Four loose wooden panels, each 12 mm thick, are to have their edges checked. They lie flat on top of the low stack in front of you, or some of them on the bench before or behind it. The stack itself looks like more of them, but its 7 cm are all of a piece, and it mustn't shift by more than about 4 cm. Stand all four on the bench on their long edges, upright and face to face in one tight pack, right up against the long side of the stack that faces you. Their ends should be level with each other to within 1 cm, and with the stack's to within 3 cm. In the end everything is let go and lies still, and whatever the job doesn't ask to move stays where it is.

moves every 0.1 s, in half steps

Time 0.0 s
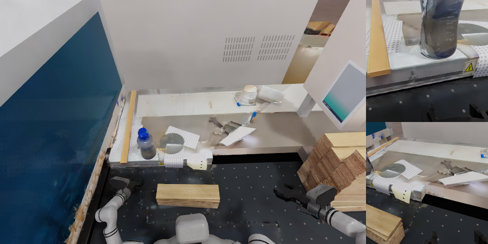C546 R611708338465560572591502542062e627701252 L426770379518560578598498479062e427752277

R475514508488502502500 L514488491490500498500
R449528516477506501500 L529478481478498495500
R444530517477504498500 L530470483479502499500
R444530517476502499500 L530468483479504499500
R443532519474504500500 L532468479475502498500
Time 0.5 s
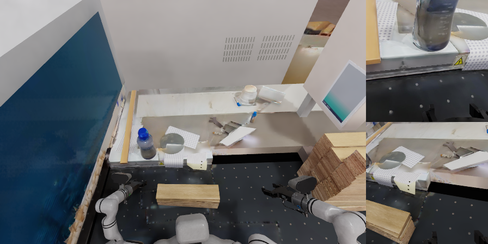C546 R599715342467572561593512535062e628694255 L433765374521573565598488482062e420745287

R443528519477502498500 L530468483479502499500
R443528519477502498500 L528470484479502499500
R440530518476502499500 L530470480476500496500
R444528517476502499500 L530470483477502498500e464434545
R444526517476502499500 L530470483477502498500e464430538
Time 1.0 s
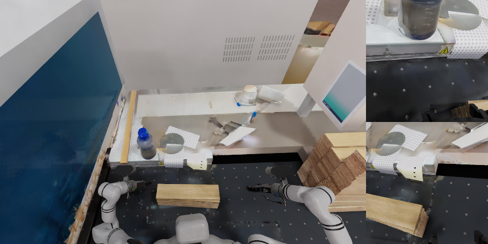C546 R585724346468584544594521527062e627676265 L442758368524585547597480486062e413732302

R441528520476504499500 L523466481477500498500
R444524520479504499500 L524468482480500498500
R444524520479502499500 L529470481477500498500
R443526522476504499500 L532470479475500495500e490432535
R448520522477506498500 L532470482478502495500e485432523
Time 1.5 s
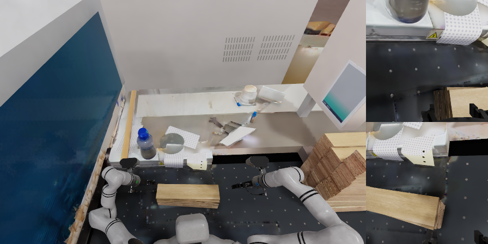C546 R568731350466591525593530520062e612650278 L450752362528592528596474492062e412717313

R452522527479508497500 L523468484479500497500
R454536520473510496500 L527468483478498495500
R461540512473510496500 L527474483479500497500
R478528505483504498500 L518484490487500497500e491454505
R483520504486502499500 L516486492489500499500e485454497
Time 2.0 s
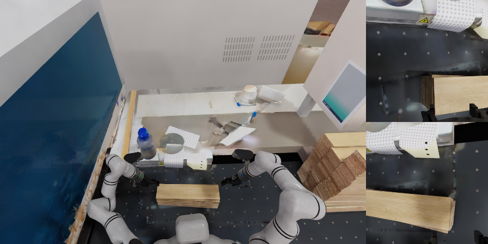C546 R558737354468594511595531509062e588638296 L456746358531594512595469497062e413706318

R478516508487504500500 L509482492489498499500
R474516506487502500500 L513482494490500498500
R483516504489502499500 L511488494492500499500
R485512504492502499500 L509492492494500499500e489468493
R487510503494502499500 L508492494494500499500e483466488
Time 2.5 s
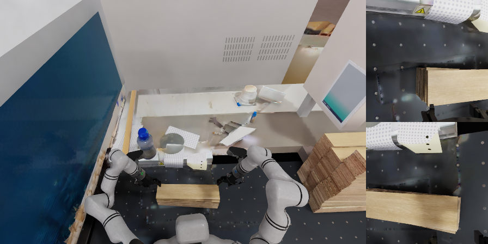C546 R553740356468595503595532504062e582640304 L459743356532595504595468500062e412699319

R488508502496500501500 L500490500
R488506502496500501500 L504492499496498498500
R490506503494502499500 L507494496
R488506502494500499500 L506494495496500498500e491470492
R493506501 L505496496e487466487
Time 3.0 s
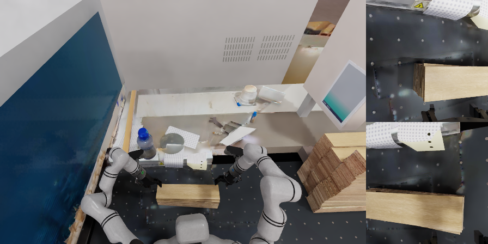C546 R550741357468595500595532502062e580641308 L460743355533594500594467501062e411694318

L498492504
L500496503
hold
hold
R494518518498502504500 L508518522499502498500
R488536536499504508500 L514538545499502496500
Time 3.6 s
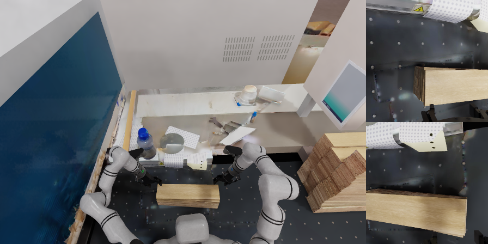C546 R548744359465594500594535502062e579643311 L460744358534594501594466501062e412693319

R494542536498504507500 L521542547498502494500
R494544536498504507500 L523540546498502494500
R492546540499504508500 L524542551498502494500e530506524
R494544536498504507500 L521540547498502494500e532504523
R494544536498504507500 L521538547499502493500
